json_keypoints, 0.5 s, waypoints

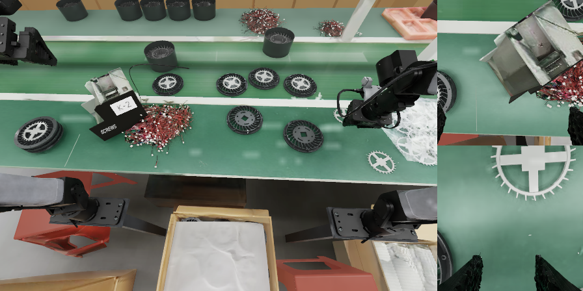R 298 -406 64, 26 -3 -97, -14 -99 -1, 42. L 269 448 308, 46 2 -89, 1 -100 -2, 94. Camera -85 0 557, 50 5 -86, 5 -100 -3
{"right": {"points": [267.1, -402.6, 179.8, 302.3, -375.2, 64.1, 293.4, -436.9, 63.6]}, "left": {"points": [213.8, 445.7, 414.7, 269.9, 391.2, 307.3, 269.0, 505.2, 309.5]}}

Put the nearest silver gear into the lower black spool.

{"right": {"points": [169.8, -485.7, 160.4, 206.7, -464.3, 44.0, 188.6, -524.0, 44.1]}, "left": {"points": [213.7, 445.7, 414.8, 269.9, 391.1, 307.5, 268.9, 505.0, 309.6]}}
